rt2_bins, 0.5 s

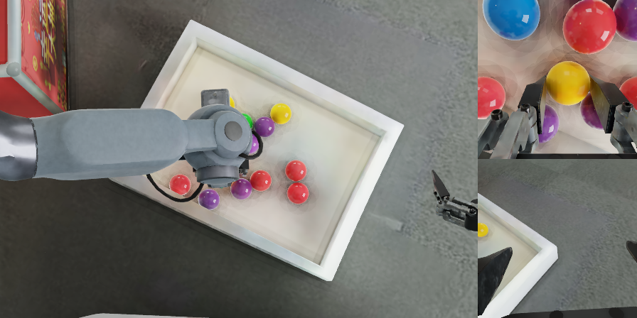R 310 -340 240, 79 21 -58, 27 -96 1, 101. L 310 29 45, 0 0 -100, 10 -99 0, 38. Camera 122 -8 1188, 19 1 -98, 4 -100 0

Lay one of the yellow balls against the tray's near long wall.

0 128 128 128 128 128 128 0 126 127 168 128 128 117 173
